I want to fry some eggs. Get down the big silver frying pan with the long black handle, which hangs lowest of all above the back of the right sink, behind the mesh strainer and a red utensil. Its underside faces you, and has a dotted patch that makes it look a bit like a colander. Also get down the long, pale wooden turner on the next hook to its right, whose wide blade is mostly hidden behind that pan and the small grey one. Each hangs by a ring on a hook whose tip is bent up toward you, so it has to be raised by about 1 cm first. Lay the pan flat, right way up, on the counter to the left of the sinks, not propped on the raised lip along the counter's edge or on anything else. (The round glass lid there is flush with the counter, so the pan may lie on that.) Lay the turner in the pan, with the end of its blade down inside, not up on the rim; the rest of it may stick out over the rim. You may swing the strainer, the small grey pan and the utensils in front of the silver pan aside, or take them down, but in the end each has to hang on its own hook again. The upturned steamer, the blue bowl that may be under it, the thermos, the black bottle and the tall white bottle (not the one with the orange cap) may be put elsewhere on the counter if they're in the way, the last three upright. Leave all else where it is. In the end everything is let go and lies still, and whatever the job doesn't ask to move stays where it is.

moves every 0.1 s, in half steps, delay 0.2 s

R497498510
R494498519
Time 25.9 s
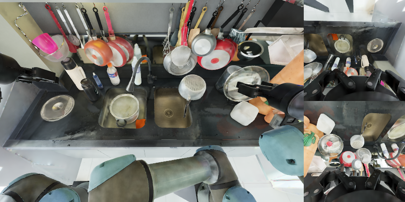C557 R590584325499555584400501498087 L406583323499587550400500499087

R489498528502500501500
R489498528
R489498528
R491500529502500501500
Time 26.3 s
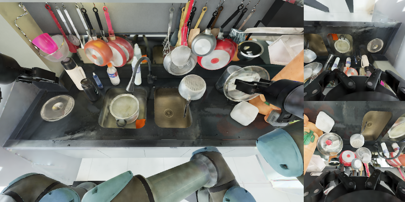C557 R589583329499554584400501499087 L406583323499587550400500499087

R490500531
R490500531504500502500
R488498530
R489498528
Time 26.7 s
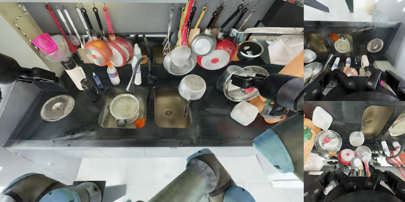C557 R587583334499553585400501498087 L406583323499587550400500499087

R489498528502500501500
R491496529
R491496529
R491496529502500501500
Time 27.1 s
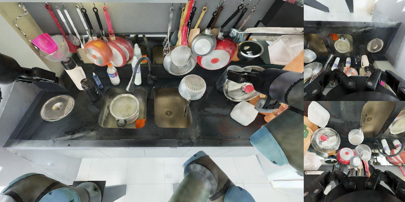C557 R585582340499551586400500499087 L406583323499587550400500499087

R491492529
R490492531504500500500
R490494531504498502500
R491494529
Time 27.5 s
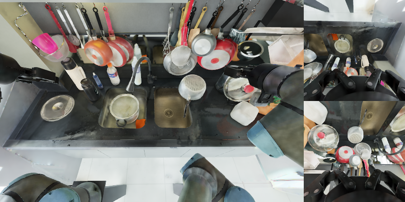C557 R583581345499550586400500498087 L406583323499587550400500499087

R491494529504498502500
R491492529
R493492530504498502500
R493490530504498502500
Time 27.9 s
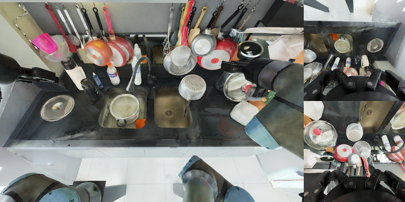C557 R581580350497548588400499497087 L406583323499587550400500499087

R493490530505498503500
R491490529504498502500
R491490529504496502500
R491490529504496502500
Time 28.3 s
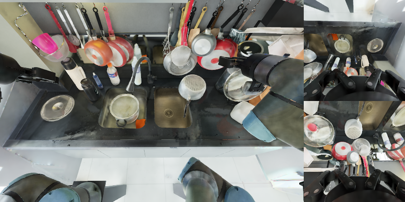C557 R580579356495546589400498496087 L406583323499587550400500499087

R491490529505496503500
R491490529505498503500
R493490530505496503500
R493490530
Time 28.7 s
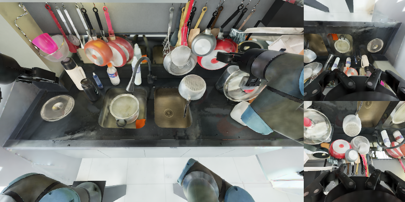C557 R578577361493543590400496494087 L406583323499587550400500499087

R491488529504496502500
R491488529504498502500
R491490529505496503500
R490490531505496503500
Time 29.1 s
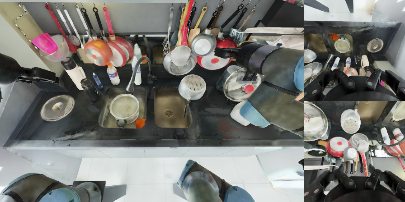C557 R577575366490541591400495491087 L406583323499587550400500499087

R491490529505496503500
R491488529
R493490530504498502500
R490490531504496502500
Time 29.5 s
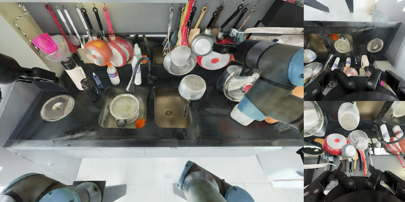C557 R575573371488538592401494489087 L406583323499587550400500499087

R493490530505496503500
R491488529505496503500
R491490529505498503500
R491490529504496502500
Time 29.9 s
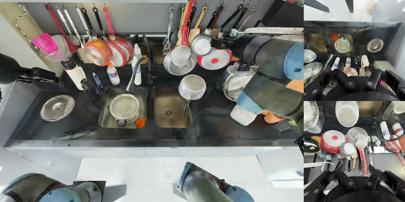C557 R574572377485536592401493487087 L406583323499587550400500499087

R491490529504496502500
R491488529504496502500
R490490531505496503500
R491490529505498503500
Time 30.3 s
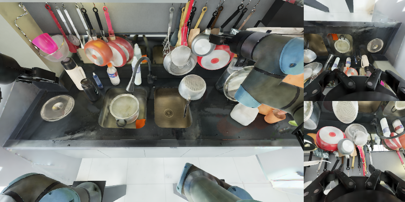C557 R572570382483533593402492485087 L406583323499587550400500499087

R491490529505496503500
R491490529
R493490530504496502500
R491490529505498503500
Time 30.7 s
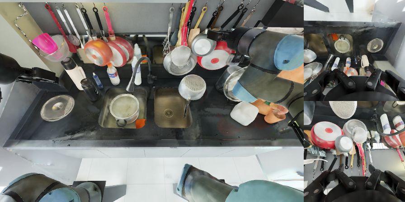C557 R570568387480530593402491482087 L406583323499587550400500499087

R491490529505496503500
R490490531505496503500
R490490531
R490492531504498502500
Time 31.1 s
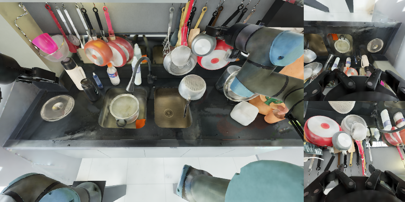C557 R569566393478527594403490480087 L406583323499587550400500499087

R491492529504496502500
R491494529505496503500
R490494531505496503460
R490496531503498504460
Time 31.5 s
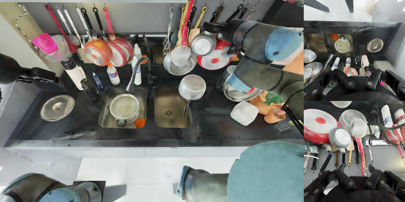C557 R567565398476524594403489478087 L406583323499587550400500499087

R492498532503498504460
R490498531504498502461
R490500531504496502476
R489500528502496501486
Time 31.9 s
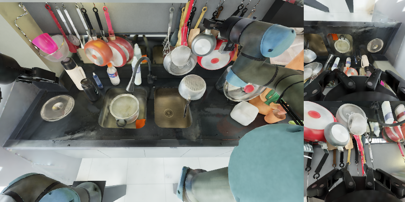C557 R566564403474522594404488476045 L406583323499587550400500499087

R492502518
R493502517
R495502518502500501500
R493502521
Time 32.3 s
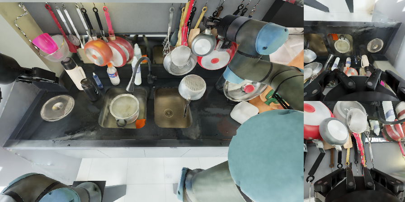C557 R564565407472521594404488474031 L406583323499587550400500499087

R494504519503498504500
R495504518
R494504515
R495502513
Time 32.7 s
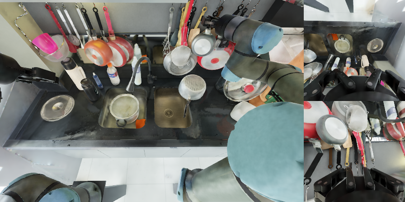C557 R563565411471519594405486473031 L406583323499587550400500499087

R495502513
R497502514502498501500
R496502511
R497502510
